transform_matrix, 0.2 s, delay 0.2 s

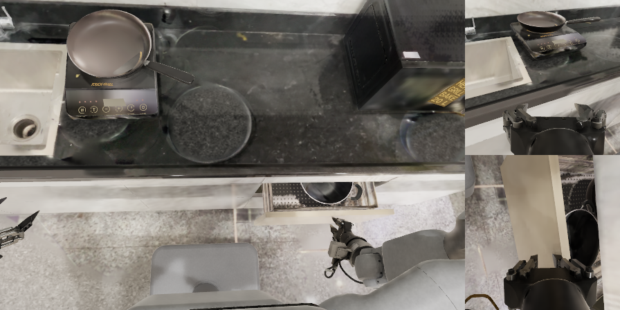R 260 -454 -190, 50 -6 -86, 85 -14 50, 27. L 290 443 92, 73 -32 -61, -38 -93 3, 88. Camera 152 2 846, 33 -10 -94, -4 -100 9
right matrix: 0.153 0.852 0.500 0.260 0.988 -0.139 -0.065 -0.454 0.015 0.504 -0.864 -0.190; gripper: 0.027
left matrix: 0.572 -0.378 0.728 0.290 -0.206 -0.925 -0.319 0.443 0.794 0.032 -0.607 0.092; gripper: 0.088

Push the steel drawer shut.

right matrix: 0.119 0.844 0.524 0.291 0.993 -0.106 -0.056 -0.453 0.008 0.527 -0.850 -0.188; gripper: 0.028
